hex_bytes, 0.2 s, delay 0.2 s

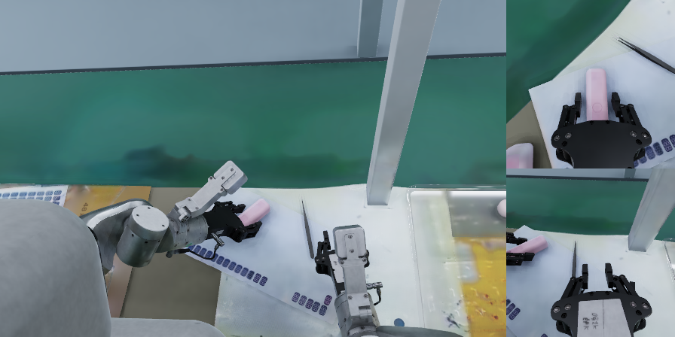R 46 762 328, -9 37 92, 100 0 10, 25. L -121 807 402, 53 71 45, 64 0 -77, 45. Camera 830, -11 84 54, 99 13 0

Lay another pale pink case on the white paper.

8008008008008008009FB8F57FE60E8027F2804478
